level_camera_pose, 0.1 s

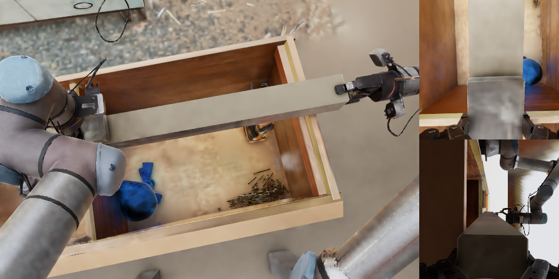R 321 787 293, -99 4 -17, -4 -100 0, 78. L -313 755 189, -8 100 -2, 17 0 -99, 68. Camera 1229, 0 98 22, 100 0 0
R580697323401504483496400500078 L422689297492600498517500401068

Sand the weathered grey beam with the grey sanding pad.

R580697323401504483496400500049 L438688300497600499517500401048
